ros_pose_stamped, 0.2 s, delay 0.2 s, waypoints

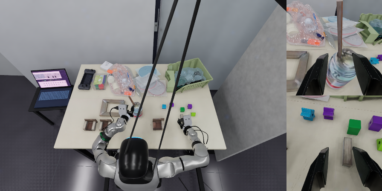R 347 -301 51, 87 17 -46, 21 -98 4, 39. L 382 60 176, 93 -25 -28, -18 -95 25, 37. Camera -97 -40 1034, 55 1 -84, 0 -100 -1
right_pose: {position: {x: 0.3470, y: -0.3010, z: 0.0511}, orientation: {x: -0.850, y: -0.100, z: -0.517, w: 0.037}}
right_gripper: {position: 0.0392}
left_pose: {position: {x: 0.3820, y: 0.0603, z: 0.1759}, orientation: {x: 0.800, y: -0.001, z: 0.580, w: 0.154}}
left_gripper: {position: 0.0370}

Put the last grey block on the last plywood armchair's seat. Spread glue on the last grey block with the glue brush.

right_pose: {position: {x: 0.3457, y: -0.3154, z: 0.0472}, orientation: {x: -0.841, y: -0.033, z: -0.539, w: 0.027}}
right_gripper: {position: 0.0404}
left_pose: {position: {x: 0.3821, y: 0.0602, z: 0.1762}, orientation: {x: 0.799, y: -0.001, z: 0.581, w: 0.153}}
left_gripper: {position: 0.0375}
